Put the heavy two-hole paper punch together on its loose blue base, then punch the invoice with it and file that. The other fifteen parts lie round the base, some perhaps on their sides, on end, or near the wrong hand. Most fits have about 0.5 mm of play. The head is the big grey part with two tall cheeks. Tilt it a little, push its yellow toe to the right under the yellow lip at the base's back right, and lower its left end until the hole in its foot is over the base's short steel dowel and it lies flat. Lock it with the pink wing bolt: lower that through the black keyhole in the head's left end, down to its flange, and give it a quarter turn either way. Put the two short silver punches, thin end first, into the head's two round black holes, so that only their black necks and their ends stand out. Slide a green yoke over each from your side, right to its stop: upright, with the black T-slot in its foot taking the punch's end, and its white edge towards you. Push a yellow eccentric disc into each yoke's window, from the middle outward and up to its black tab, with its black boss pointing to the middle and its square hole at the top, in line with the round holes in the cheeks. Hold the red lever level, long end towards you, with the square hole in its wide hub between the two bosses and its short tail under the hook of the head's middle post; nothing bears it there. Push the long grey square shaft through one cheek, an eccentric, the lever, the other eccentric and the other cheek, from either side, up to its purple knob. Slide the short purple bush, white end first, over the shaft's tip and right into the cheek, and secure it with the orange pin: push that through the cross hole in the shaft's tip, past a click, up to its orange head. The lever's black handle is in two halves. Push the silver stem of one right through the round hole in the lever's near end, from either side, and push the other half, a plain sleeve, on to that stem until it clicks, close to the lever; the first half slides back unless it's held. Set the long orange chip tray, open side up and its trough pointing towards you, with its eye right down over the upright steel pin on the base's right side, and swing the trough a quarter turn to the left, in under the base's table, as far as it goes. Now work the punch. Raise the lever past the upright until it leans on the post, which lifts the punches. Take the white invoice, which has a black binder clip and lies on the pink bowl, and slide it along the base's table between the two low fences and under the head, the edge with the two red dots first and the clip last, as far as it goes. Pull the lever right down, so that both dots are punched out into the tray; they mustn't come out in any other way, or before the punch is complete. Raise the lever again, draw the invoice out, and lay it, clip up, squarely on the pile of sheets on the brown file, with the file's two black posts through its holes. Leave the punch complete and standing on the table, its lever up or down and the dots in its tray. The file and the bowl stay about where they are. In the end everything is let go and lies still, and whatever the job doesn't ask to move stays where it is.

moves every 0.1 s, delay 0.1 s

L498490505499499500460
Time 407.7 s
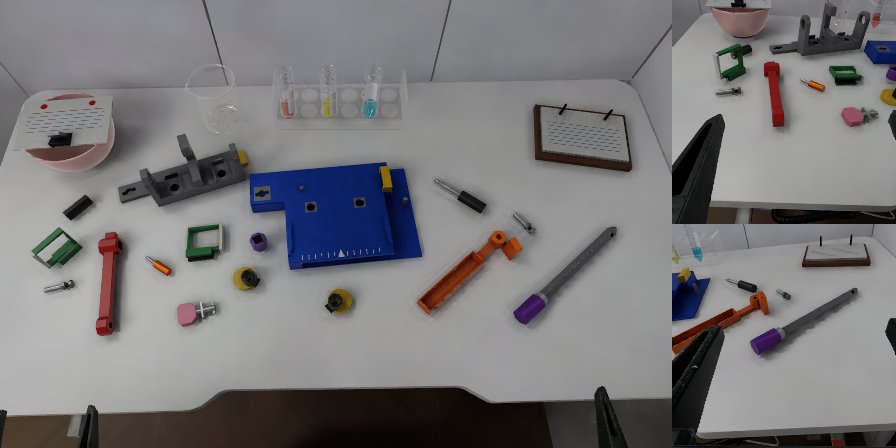C563 R587639268500505600600504500094 L421640263496504600600493504095

L497478509499498500460
L496464521498497499460
L495457531496496499468
L498461543493497500480
L501468550492497500493
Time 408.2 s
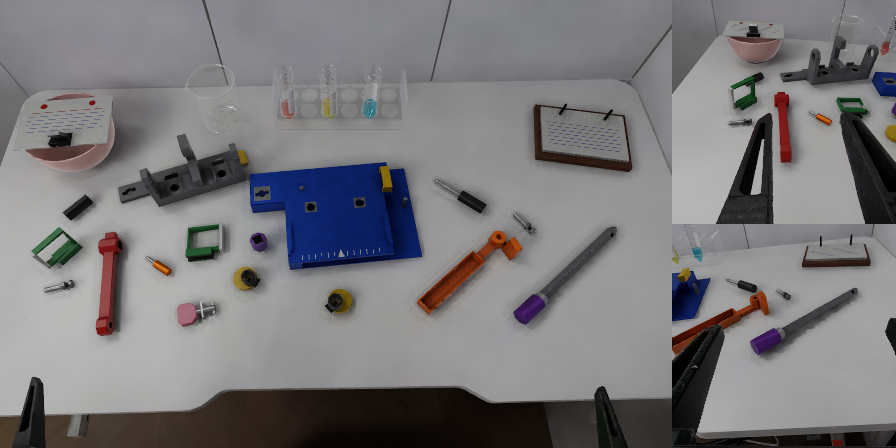C563 R587639268500505600600504500094 L418623272490502599599493511031

L503481549492497500500
L510489546493501500500
L508493543493500500500
L505497528495499501500
L505498529496499501500
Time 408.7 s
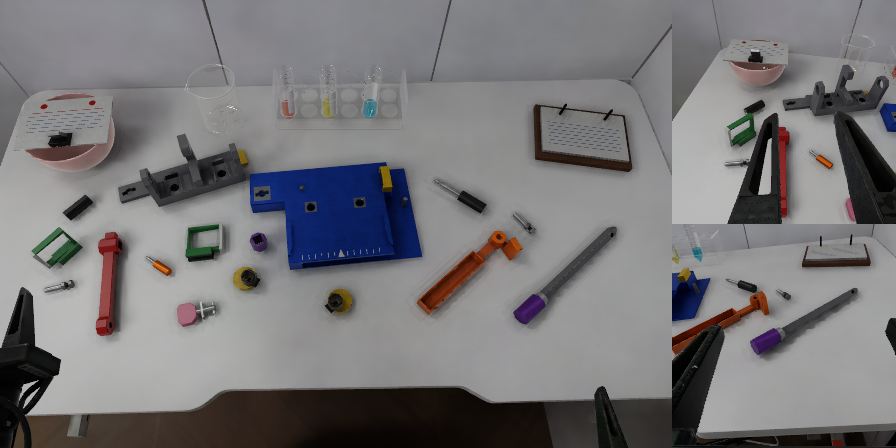C563 R587639268500505600600504500094 L418614290484509598598493517031

L508497533497499500500
L509495540497498500500
L508501528497500501500
L509504529497500501500
L510503533498498500500
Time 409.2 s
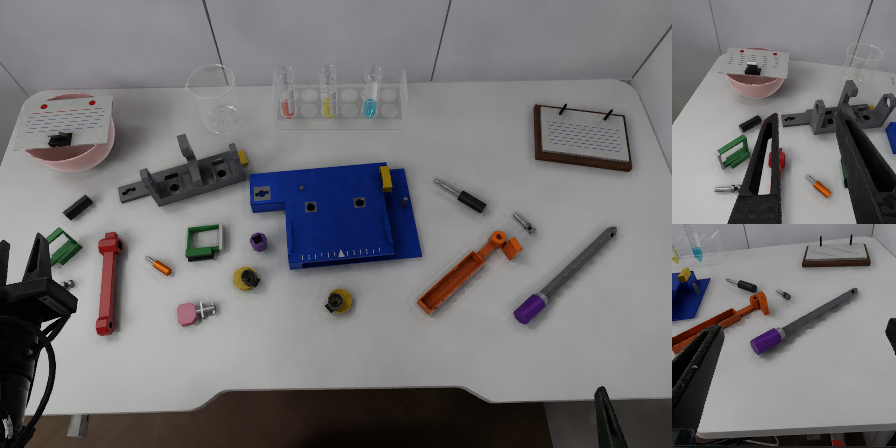C563 R587639268500505600600504500094 L419612303481511598598494520031

L512504541497498500500
L511507529497500501500
L511511528497500501500
L512511531498499501500
L515513538497498501500
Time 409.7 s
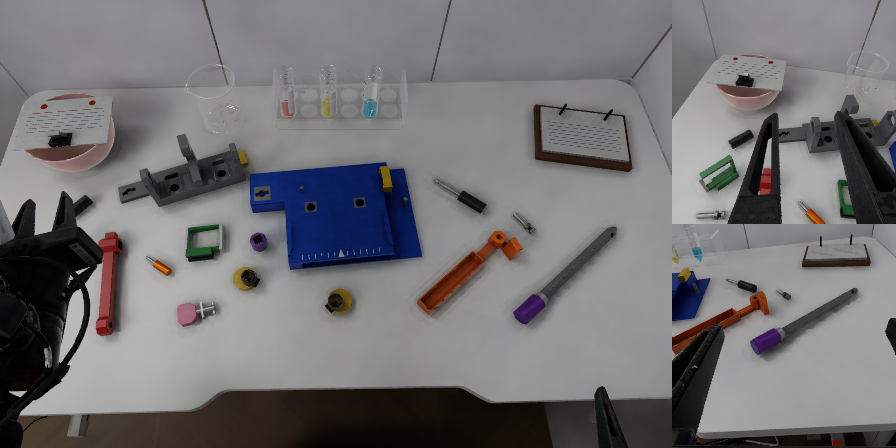C563 R587639268500505600600504500094 L422613317478512597597494523031

L512512527497499501500
L513516526497500501500
L514516528
L517519534498499500500
L513517524497499501500
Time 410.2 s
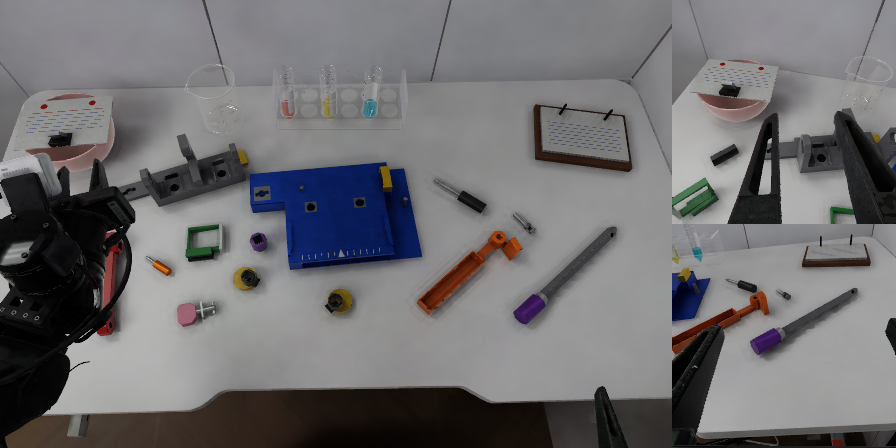C563 R587639268500505600600504500094 L426618330474514596596496526031

L514520523497499501500
L515521525
L518525530499499501500
L514522520497499501500
L515525519497500501500
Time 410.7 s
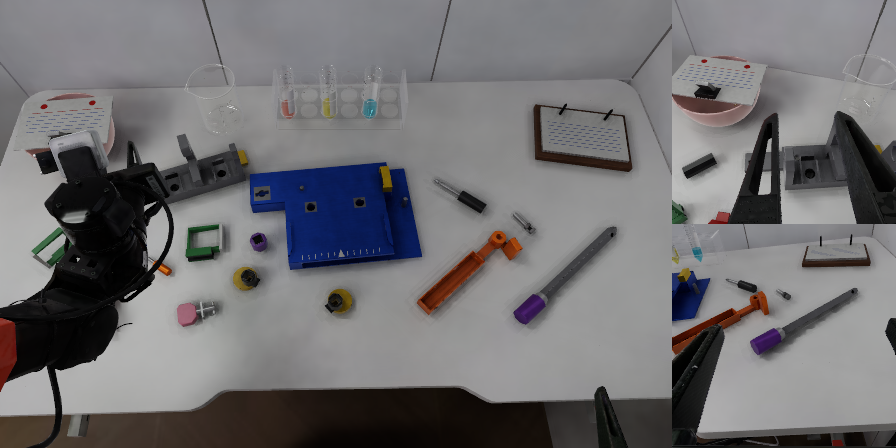C563 R587639268500505600600504500094 L431627341472516595596498529031

L516525521499499501500
L518530525
L514526517
L513527514497499501500
L513523514
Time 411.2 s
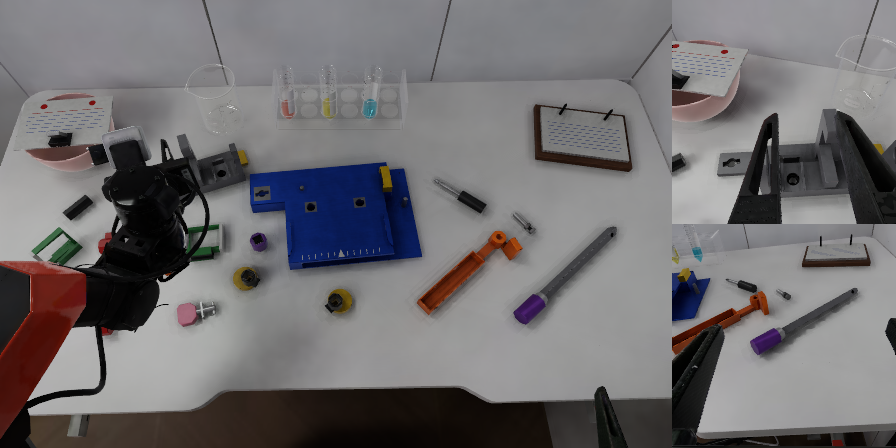C563 R587639268500505600600504500094 L435637349469517594595499532031

L515523514499500501500
L513524511
L511519509499500501500
L509514507
L509511506
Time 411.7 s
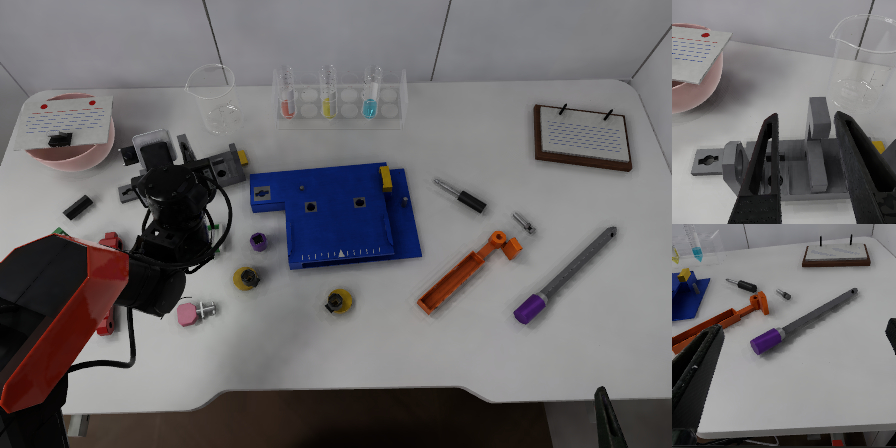C563 R587639268500505600600504500094 L439645354468517593595500533031

L507508504500499500500
L507507504
L507506504
L507506503
L506505503
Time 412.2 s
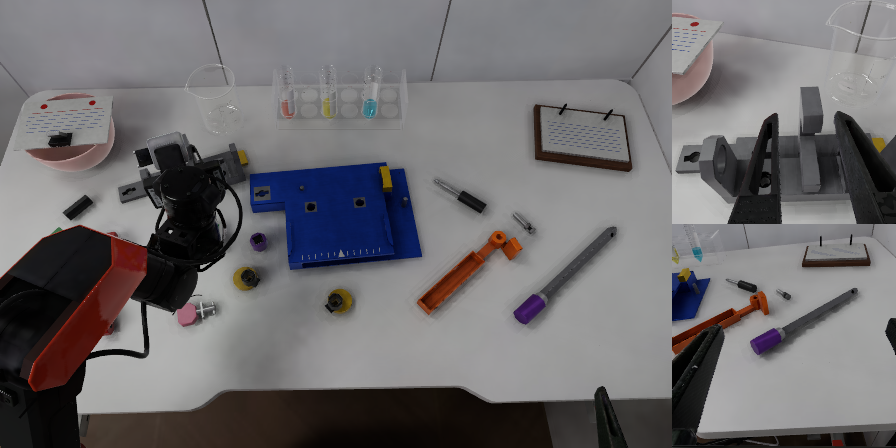C563 R587639268500505600600504500094 L440649356467518593594501534031

L505502502
L504500501
L504498500
L504496500
L503496500
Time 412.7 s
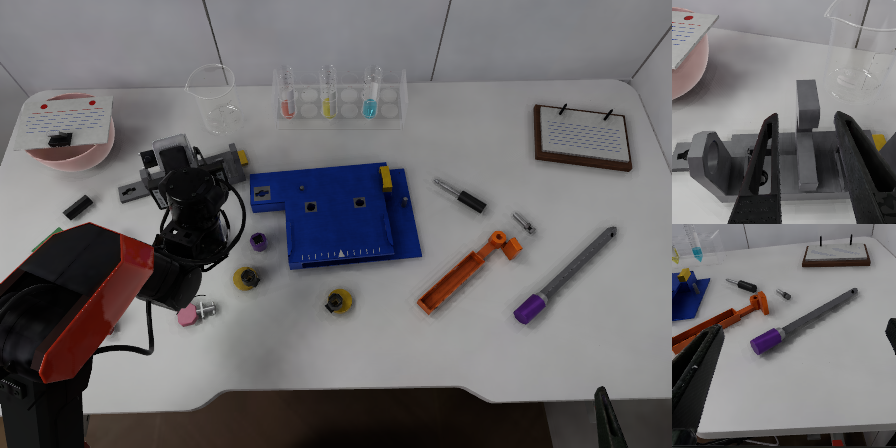C563 R587639268500505600600504500094 L441651356467518593594501534031

L503496500
L503497500
L502498500
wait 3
L498502503
L497504507
